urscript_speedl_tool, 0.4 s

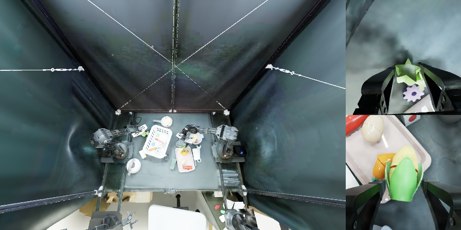R 112 1186 275, -13 87 -47, -85 14 50, 47. L -274 1245 416, 5 97 23, 81 -17 57, 38. Camera 1269, 2 90 44, 100 -2 0

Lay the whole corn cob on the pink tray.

speedl(in_tool([0.049, -0.122, 0.012, 0.34, -0.05, -0.60]), a=5) # right
rq_move(243) # right
speedl(in_tool([0.000, 0.000, 0.000, 0.00, 0.00, 0.00]), a=5) # left
rq_move(255) # left
